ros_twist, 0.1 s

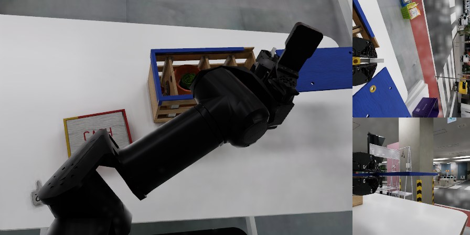R 529 -441 139, 88 48 -1, -1 -2 -100, 6. L 572 -165 195, 77 -44 -46, -50 -87 0, 8. Camera 151 209 735, 43 -20 -88, -10 -98 17

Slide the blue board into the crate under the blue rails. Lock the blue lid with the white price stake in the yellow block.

right_twist: {linear: {x: 0.009, y: -0.003, z: 0.001}, angular: {x: 0.00, y: 0.00, z: 0.00}}
right_gripper: {position: 0.000}
left_twist: {linear: {x: -0.007, y: -0.010, z: 0.004}, angular: {x: -0.02, y: 0.04, z: 0.00}}
left_gripper: {position: 0.000}
